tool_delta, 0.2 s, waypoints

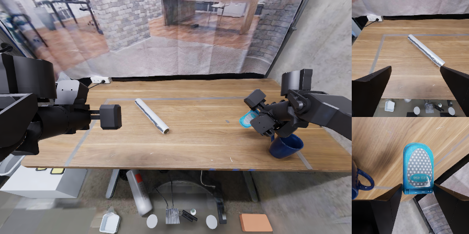R 336 371 360, 11 75 65, -66 -43 61, 49. L -236 272 266, 0 65 76, 100 0 0, 86. Camera 540, -1 73 68, 100 1 0

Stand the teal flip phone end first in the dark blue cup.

R474464464505474480490 L500500500
